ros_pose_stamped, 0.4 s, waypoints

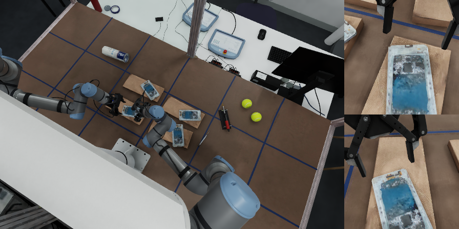R 352 88 81, 1 57 -82, 100 -2 0, 87. L 322 200 71, 13 -40 -91, -95 -30 -1, 87. Camera 143 -292 1247, 25 13 -96, 48 -88 0
right_pose: {position: {x: 0.3522, y: 0.0876, z: 0.0807}, orientation: {x: -0.683, y: -0.667, z: -0.211, w: 0.209}}
right_gripper: {position: 0.0869}
left_pose: {position: {x: 0.3221, y: 0.2002, z: 0.0706}, orientation: {x: 0.787, y: -0.577, z: 0.177, w: 0.126}}
left_gripper: {position: 0.0872}

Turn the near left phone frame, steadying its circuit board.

right_pose: {position: {x: 0.3411, y: 0.1110, z: 0.0808}, orientation: {x: -0.671, y: -0.674, z: -0.220, w: 0.218}}
right_gripper: {position: 0.0876}
